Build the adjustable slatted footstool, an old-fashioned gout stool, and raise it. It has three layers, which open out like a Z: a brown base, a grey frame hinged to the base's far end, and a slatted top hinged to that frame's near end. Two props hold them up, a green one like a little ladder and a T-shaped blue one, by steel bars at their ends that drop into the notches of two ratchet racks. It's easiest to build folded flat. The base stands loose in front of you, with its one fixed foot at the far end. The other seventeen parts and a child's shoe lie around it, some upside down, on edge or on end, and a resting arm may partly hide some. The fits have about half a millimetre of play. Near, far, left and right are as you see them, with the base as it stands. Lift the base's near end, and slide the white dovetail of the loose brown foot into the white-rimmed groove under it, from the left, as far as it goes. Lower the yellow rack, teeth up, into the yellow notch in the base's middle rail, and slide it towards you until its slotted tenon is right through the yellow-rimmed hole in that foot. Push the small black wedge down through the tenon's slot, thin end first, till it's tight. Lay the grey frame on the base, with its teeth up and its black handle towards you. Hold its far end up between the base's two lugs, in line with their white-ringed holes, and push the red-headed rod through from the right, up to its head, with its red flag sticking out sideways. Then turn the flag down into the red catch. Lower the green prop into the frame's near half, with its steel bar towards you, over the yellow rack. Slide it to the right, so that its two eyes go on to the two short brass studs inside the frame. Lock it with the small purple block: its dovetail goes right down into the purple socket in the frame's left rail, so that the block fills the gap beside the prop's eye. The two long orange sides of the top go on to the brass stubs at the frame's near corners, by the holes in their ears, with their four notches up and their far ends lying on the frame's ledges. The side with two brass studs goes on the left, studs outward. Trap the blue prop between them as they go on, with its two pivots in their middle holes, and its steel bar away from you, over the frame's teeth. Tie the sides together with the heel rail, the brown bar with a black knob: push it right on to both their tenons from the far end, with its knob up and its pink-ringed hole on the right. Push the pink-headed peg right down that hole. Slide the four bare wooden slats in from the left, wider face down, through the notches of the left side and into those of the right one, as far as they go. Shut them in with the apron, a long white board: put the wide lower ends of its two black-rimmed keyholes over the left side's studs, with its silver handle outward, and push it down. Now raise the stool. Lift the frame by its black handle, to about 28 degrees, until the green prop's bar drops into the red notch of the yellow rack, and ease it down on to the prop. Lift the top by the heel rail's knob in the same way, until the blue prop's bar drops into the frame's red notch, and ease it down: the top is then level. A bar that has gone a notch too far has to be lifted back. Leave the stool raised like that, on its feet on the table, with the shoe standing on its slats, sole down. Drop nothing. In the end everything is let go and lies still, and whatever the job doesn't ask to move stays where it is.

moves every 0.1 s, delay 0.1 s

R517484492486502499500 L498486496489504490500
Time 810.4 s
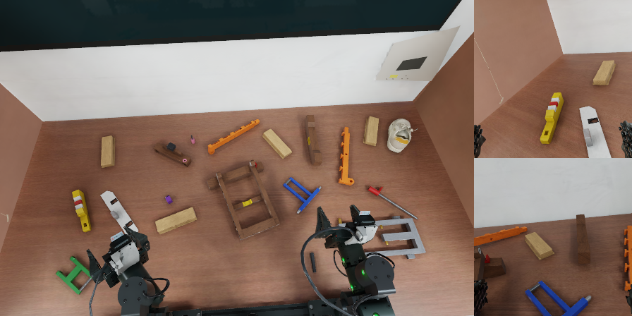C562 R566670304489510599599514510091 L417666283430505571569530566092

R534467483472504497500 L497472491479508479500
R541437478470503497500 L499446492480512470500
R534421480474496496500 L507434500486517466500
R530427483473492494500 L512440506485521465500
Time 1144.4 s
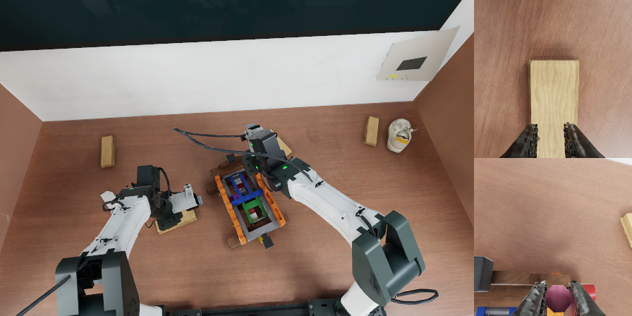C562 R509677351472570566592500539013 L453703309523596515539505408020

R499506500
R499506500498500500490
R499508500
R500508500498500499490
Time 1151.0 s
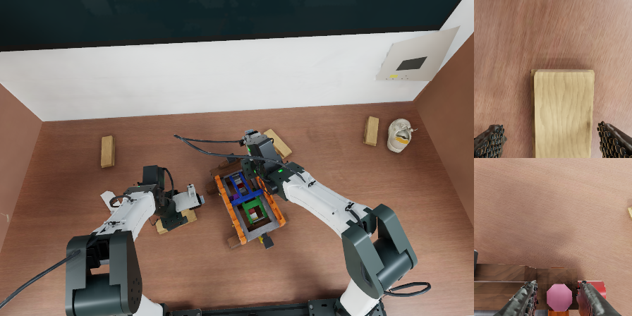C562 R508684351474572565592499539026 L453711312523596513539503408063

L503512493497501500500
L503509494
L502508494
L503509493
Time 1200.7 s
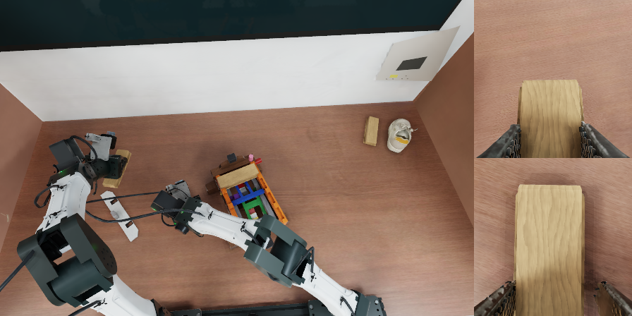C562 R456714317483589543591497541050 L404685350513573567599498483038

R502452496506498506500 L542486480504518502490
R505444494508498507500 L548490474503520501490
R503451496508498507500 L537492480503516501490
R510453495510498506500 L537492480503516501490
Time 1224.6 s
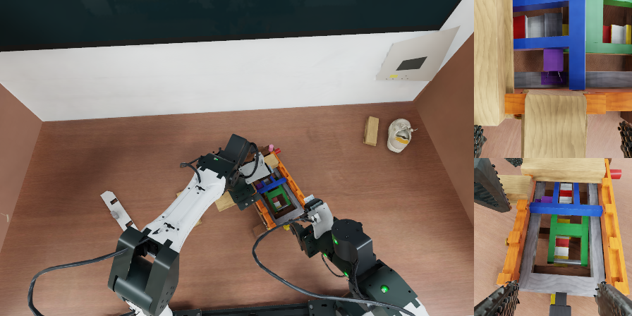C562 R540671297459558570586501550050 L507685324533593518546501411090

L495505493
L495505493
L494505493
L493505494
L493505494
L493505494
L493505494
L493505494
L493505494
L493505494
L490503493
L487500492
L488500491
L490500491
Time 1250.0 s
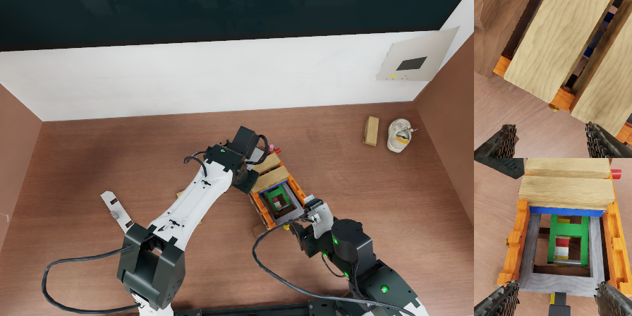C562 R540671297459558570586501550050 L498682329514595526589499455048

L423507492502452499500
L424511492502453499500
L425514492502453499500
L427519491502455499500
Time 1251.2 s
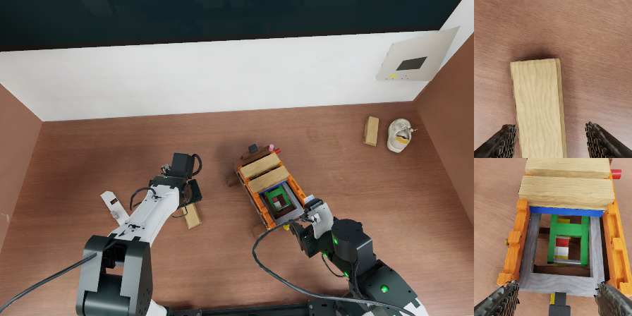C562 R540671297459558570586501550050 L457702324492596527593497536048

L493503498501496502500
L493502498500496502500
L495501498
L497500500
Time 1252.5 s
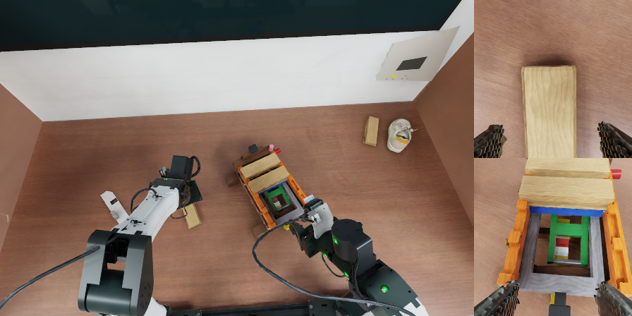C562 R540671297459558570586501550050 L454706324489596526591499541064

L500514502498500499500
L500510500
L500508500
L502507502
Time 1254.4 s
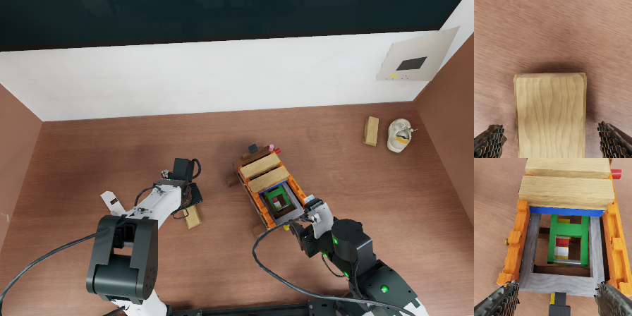C562 R540671297459558570586501550050 L453714325489597524591500542064

hold
hold
L500500501500500500460
L500500501500500500460
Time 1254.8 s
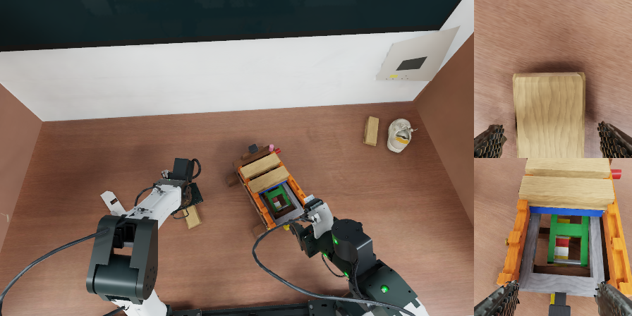C562 R540671297459558570586501550050 L453714325489597524591500542043

L500499501500500500460
L500499501500500500463
L500499501500500500463
L500499501500500500463
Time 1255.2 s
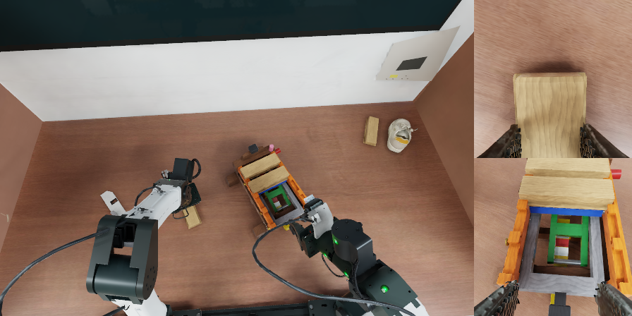C562 R540671297459558570586501550050 L453714325489597523591500542038

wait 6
L501484500500501500490
L501469500
L516461497502515500490
L530454497506528499490
L544453491506542499490
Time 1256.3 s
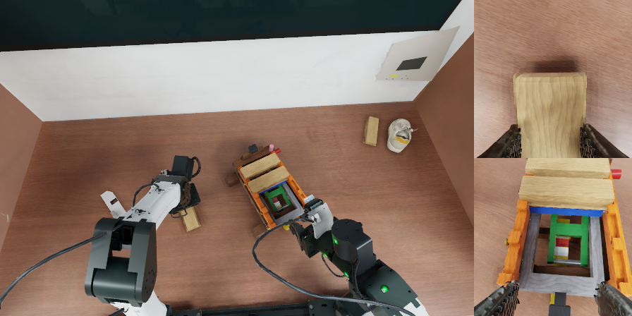C562 R540671297459558570586501550050 L455708321490598519593503535038

L555458486504551499490
L558462482503555499490
L558463482503557499490
L558461482504557498490
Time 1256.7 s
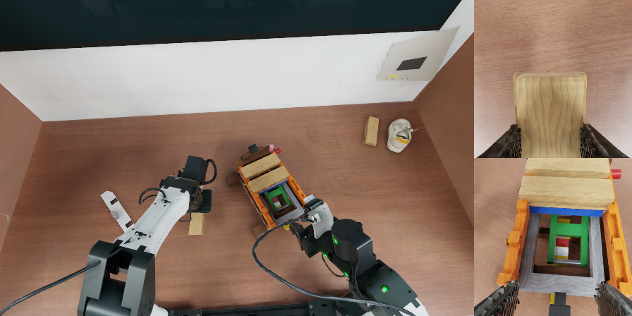C562 R540671297459558570586501550050 L471698314501598518599501486038

L559460482505558497490
L558460481504558497490
L558460479504558497490
L556472484505552496490
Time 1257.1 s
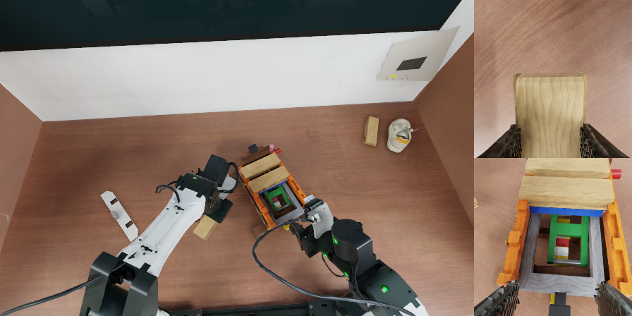C562 R540671297459558570586501550050 L488689308511599511576499435038

L553486488504546496490
L544498496503531496490
L538503502503519496490
L525500503503510496490
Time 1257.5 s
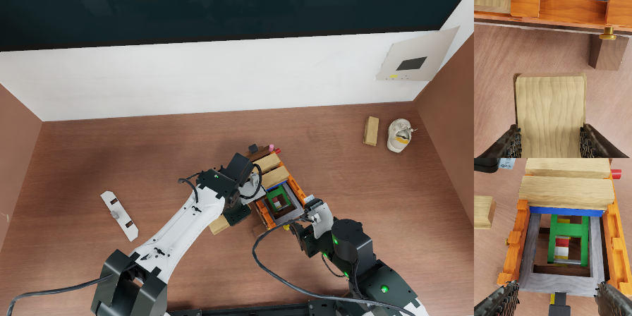C562 R540671297459558570586501550050 L502687307518598509550499413038

L517496502503506496490
L511494500502505497490
L510495500502505497490
L509495500502504497490
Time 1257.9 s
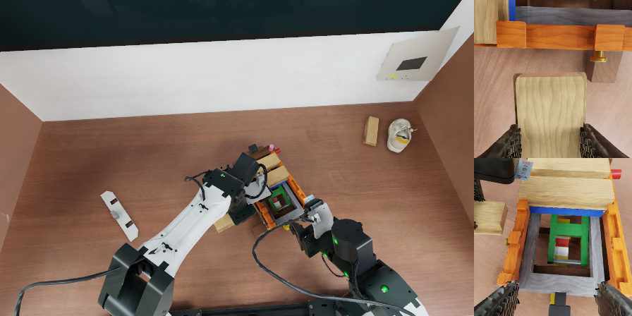C562 R540671297459558570586501550050 L504687307519598509548499412038

L508496499502504498490
L507496499502504498490
L505496499501503498490
L503497500
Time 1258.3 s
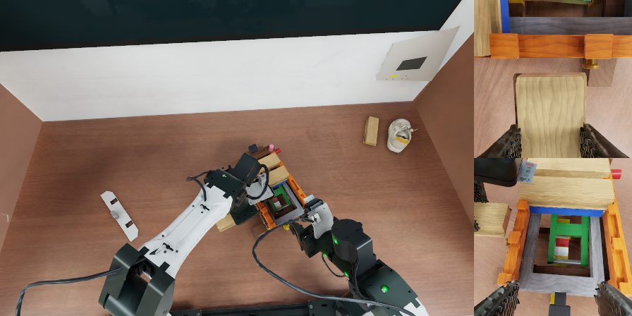C562 R540671297459558570586501550050 L506687307521597509545499411038

L501497501
L500497501
L500498501
L500498501
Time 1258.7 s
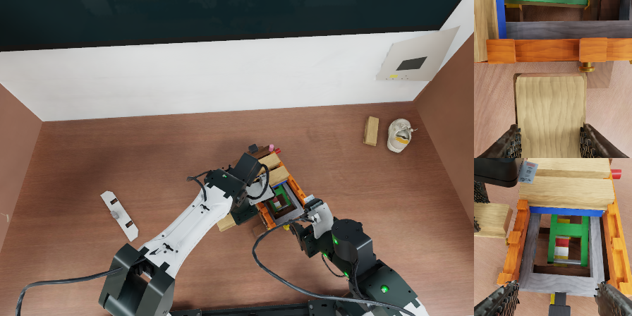C562 R540671297459558570586501550050 L506686307522597510544499410038

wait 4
L501498502501499499490
L503497503502499499490
L503498502
L502498501
hold
hold
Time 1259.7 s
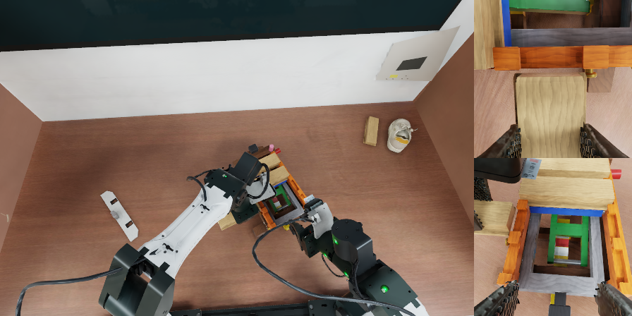C562 R540671297459558570586501550050 L507686308523597511544500410038

hold
hold
hold
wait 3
L501499501
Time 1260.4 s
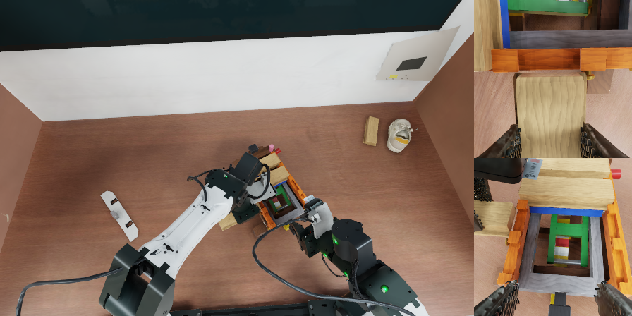C562 R540671297459558570586501550050 L507686308523597511545499410038

L502499501501500499490
L503500502
L503501501501500499490
L503501501
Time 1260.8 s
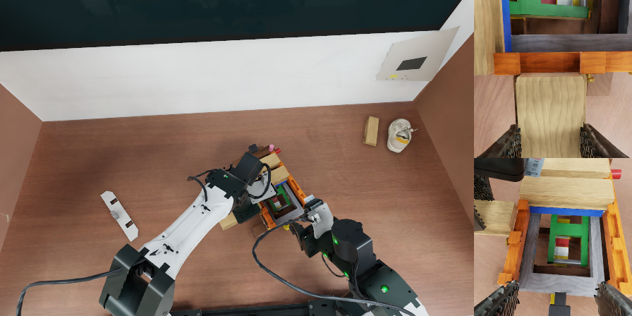C562 R540671297459558570586501550050 L508685308524596512545500411038

L502501500
L502501500
L502501500
L502501501
L502501500
L502501500
hold
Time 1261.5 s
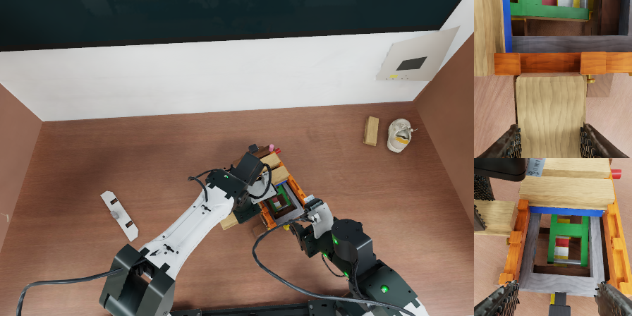C562 R540671297459558570586501550050 L508686309524596512545500411038

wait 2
L503500501
L505500502
L508499504500501499490
L510499505
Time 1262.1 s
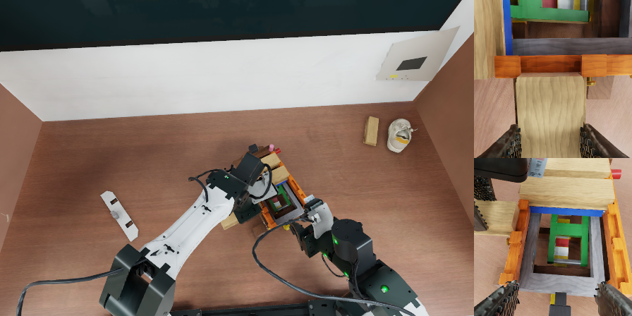C562 R540671297459558570586501550050 L509686309524596513545501411038

L512498507
L514497508
L516497509501501498490
L516497509501501497490
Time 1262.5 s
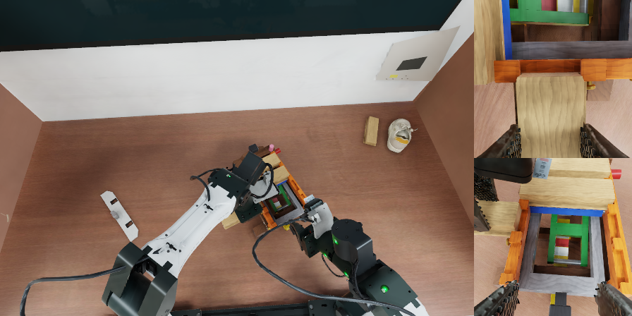C562 R540671297459558570586501550050 L510686309523597512545500411038

L517497509501501497490
L519496510501501497490
L521496511501501497490
L522496512502501497490
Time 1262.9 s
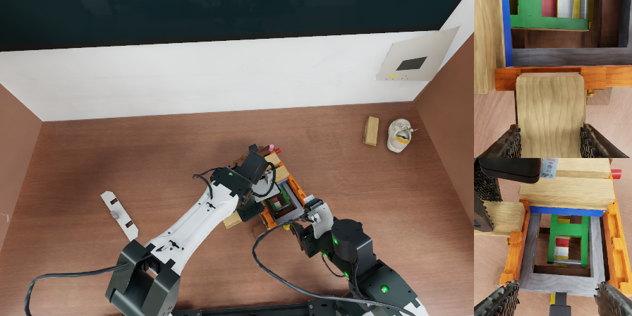C562 R540671297459558570586501550050 L511686310523597511545500411038

L522496512502501497490
L523496512502502497490
L522496512502502497490
L521496511502502497490
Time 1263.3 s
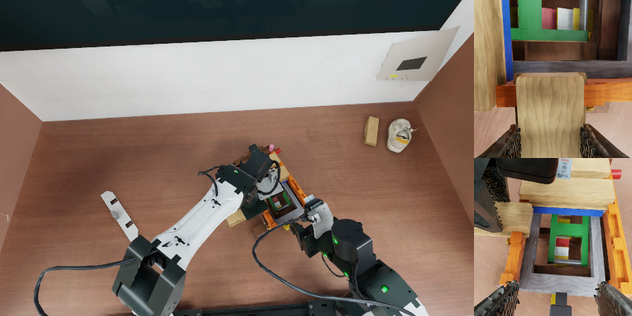C562 R540671297459558570586501550050 L514686311523597511545500411038

L521496511502501497490
L521496511502501497490
L522496511502501498490
L521496511502501498490
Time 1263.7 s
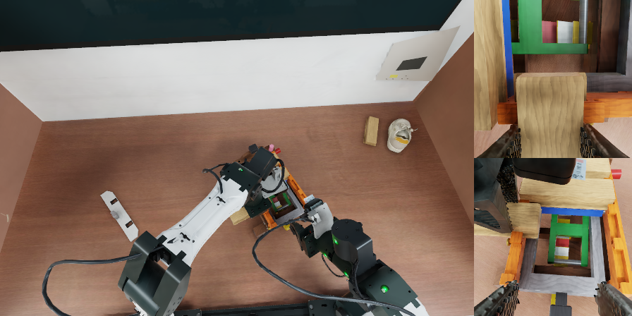C562 R540671297459558570586501550050 L516686312523597511545499411038

L521496511502501498490
L520496511502501497490
L519496510502502497490
L519496510502502498490
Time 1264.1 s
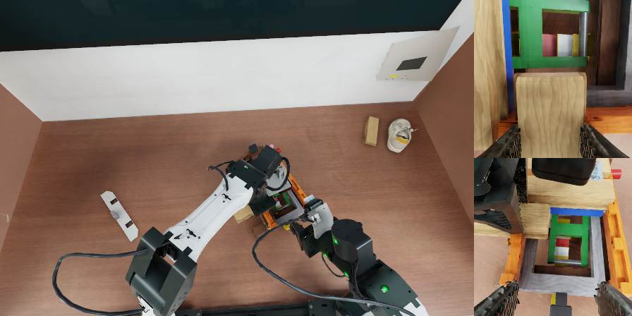C562 R540671297459558570586501550050 L519686314523597511545500411038

L521495511502501498490
L521495511502501498490
L520496510502501497490
L519496510502501497490
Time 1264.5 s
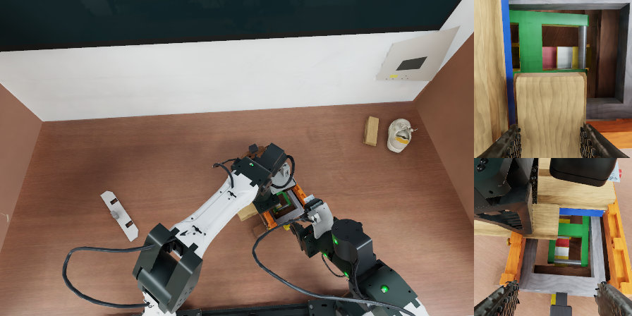C562 R540671297459558570586501550050 L522686315523597511545500411038

L518496509502501498490
L519495510502501498490
L519495510502501498490
L519495510502501498490
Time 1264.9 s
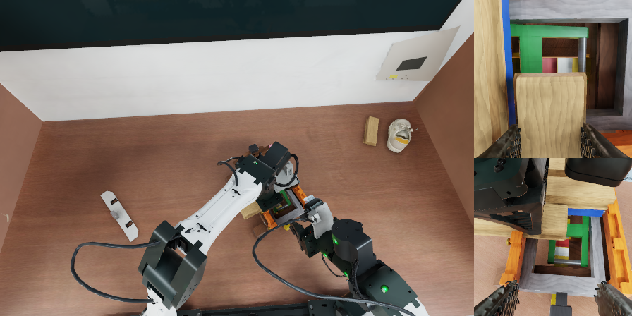C562 R540671297459558570586501550050 L524686316523597511545499411038

L519495510502501498490
L518495510502501498490
L518495510502501498490
L517495509502500498490
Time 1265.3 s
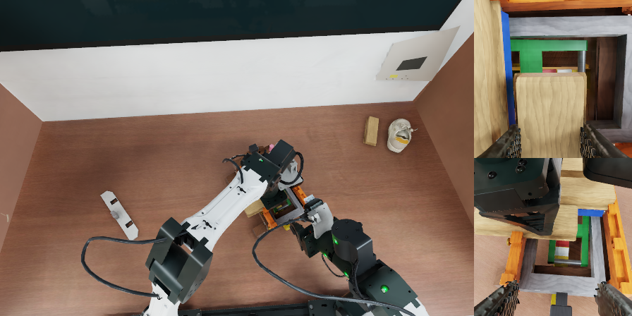C562 R540671297459558570586501550050 L527686318523597511545499410038

L517496509
L517497509
L517497510501500499490
L518498510
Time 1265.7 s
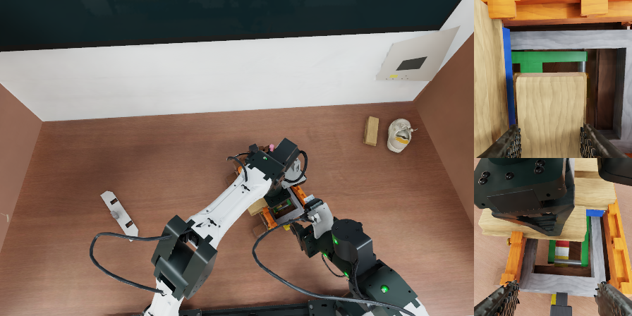C562 R540671297459558570586501550050 L530686319523597511545499411038

L516498509501500500490
L515499509500499500490
L512499507
L508499505
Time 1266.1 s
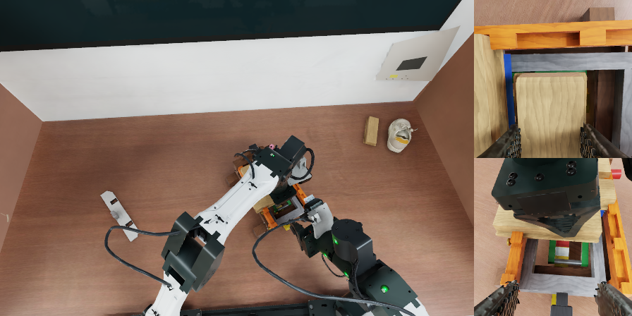C562 R540671297459558570586501550050 L534686321523597511545499411038

L505499504
L504499503
L504499503
L503499503
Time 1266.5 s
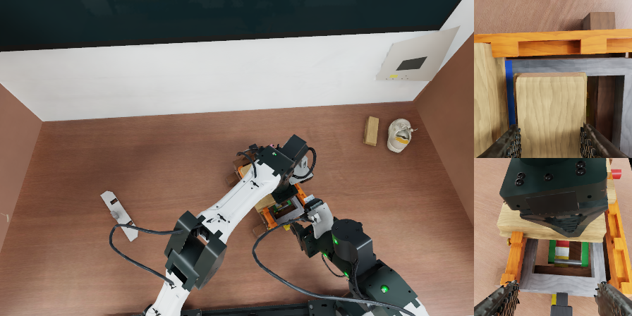C562 R540671297459558570586501550050 L534686321523597511545499411038

L502499502
L501499502
hold
hold
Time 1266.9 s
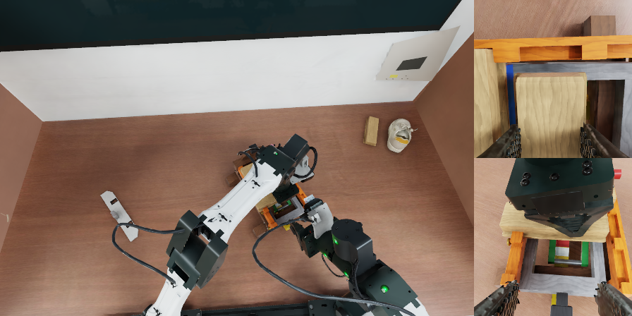C562 R540671297459558570586501550050 L535686322523597511546499411038

hold
hold
L502499501
L505499502
L504499501
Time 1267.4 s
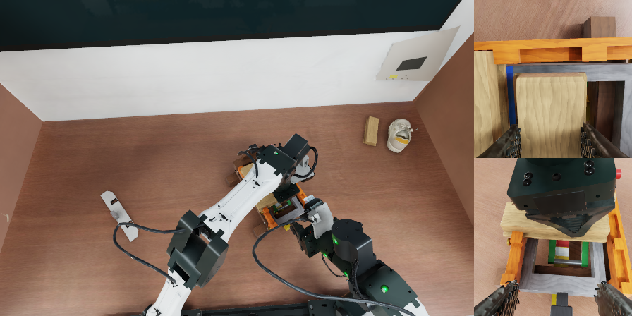C562 R540671297459558570586501550050 L535686322523597511546499411038

L503499501
L502499500
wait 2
L502500500
L503500501
L504500501
L505500502
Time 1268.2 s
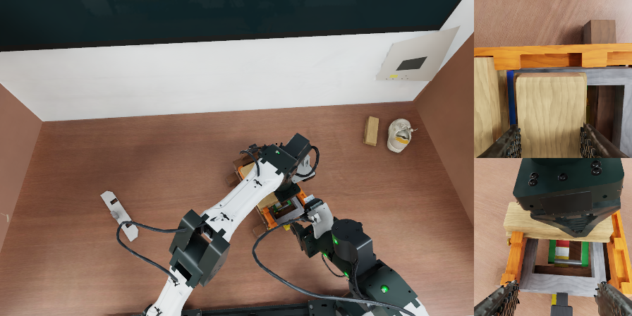C562 R540671297459558570586501550050 L536686322522597511546499411038

L506500502
L507500502
L505500502
L504500501
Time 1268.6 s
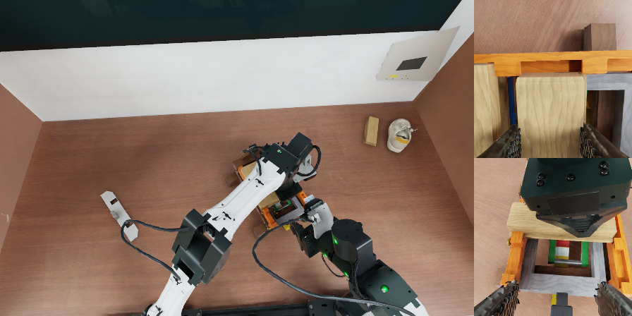C562 R540671297459558570586501550050 L537686323522597511546499411038

L503500501
L503500501
L503500501
L502500500
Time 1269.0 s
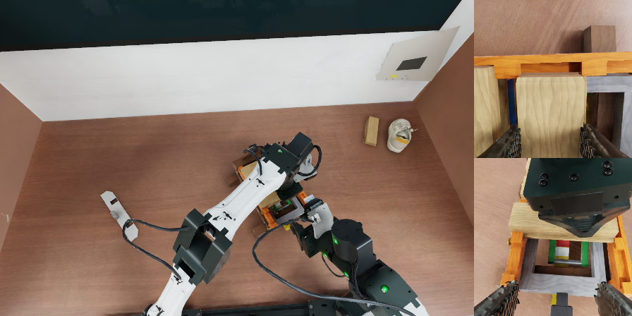C562 R540671297459558570586501550050 L537686323522597511546499411038

L502500500
hold
L504500502
L507501503501500499490
L506501503
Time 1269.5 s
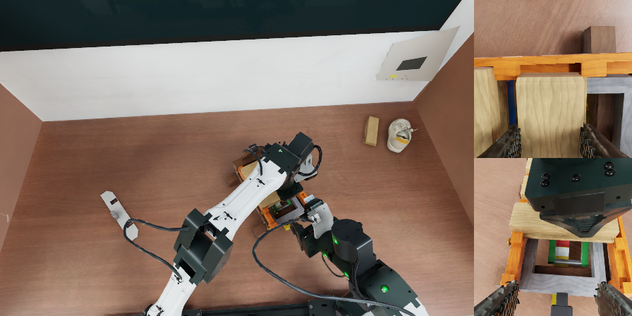C562 R540671297459558570586501550050 L539686324523597512546500411038

hold
hold
hold
L500500499500500500514
L499499498500500501510
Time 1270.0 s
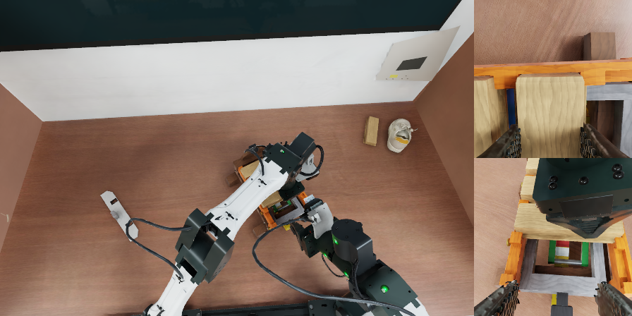C562 R540671297459558570586501550050 L539686324523597512546500411038

L499499498500500501508
L489507493496499504500
L485511494495498505500
L485511494495498505500
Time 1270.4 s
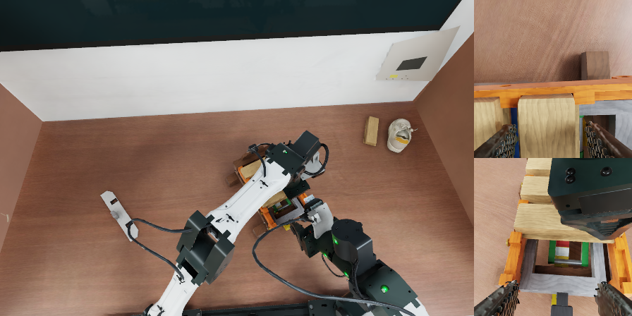C562 R540671297459558570586501550050 L542683325527595516544502410048

L485511494496498505500
L485511494495498505500
L485511494496498505500
L488509495497499504500
L492505496498499503500
L495500498
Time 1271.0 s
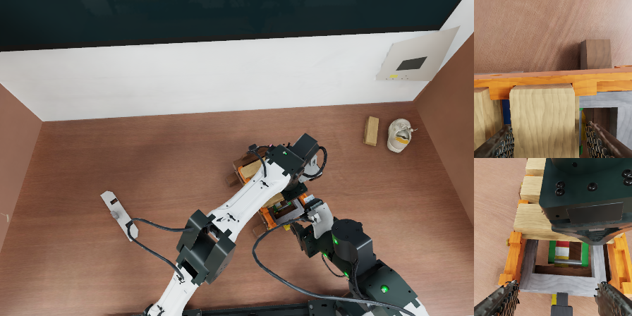C562 R540671297459558570586501550050 L540686323523596513545501411048

L497498499
L498498499
L498498500
L499498500
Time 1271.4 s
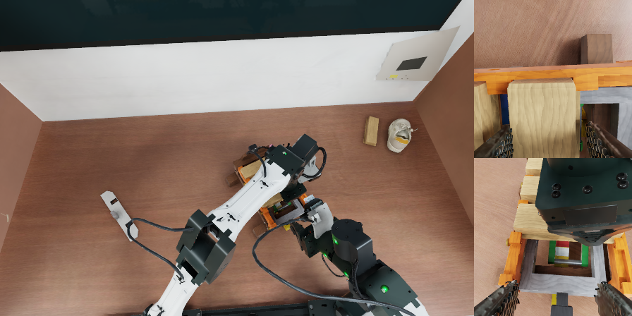C562 R540671297459558570586501550050 L539686323522597512545501411048

L500497500
L500497500
L500497500
L501497501
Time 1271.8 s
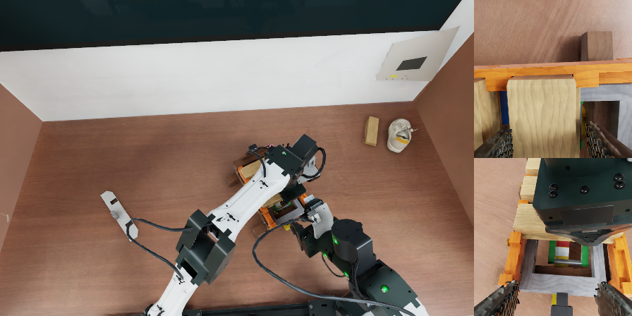C562 R540671297459558570586501550050 L539686323522597512545501411048

L501498501
L501498501
L501498501
L501498501
L501499501
L501498501
L501498501
R500500500500500500514 L499486500502500498500
R500500500500500500514 L496473500503499497500
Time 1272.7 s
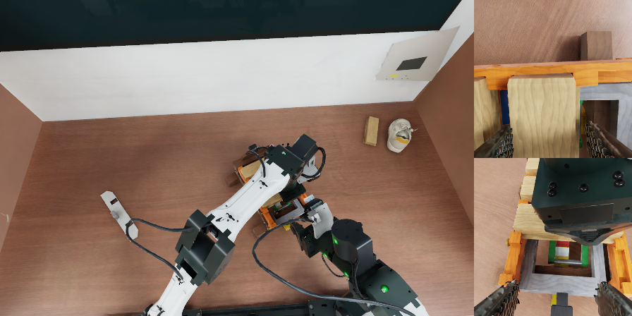C562 R540671297459558570586501550057 L539686323522597512545501411048

R500500500500500500507 L484467498504495496500
L475468497504492496500
R518504518500504500500 L455482494502485498500
R537508536499509500500 L440498492500479500500
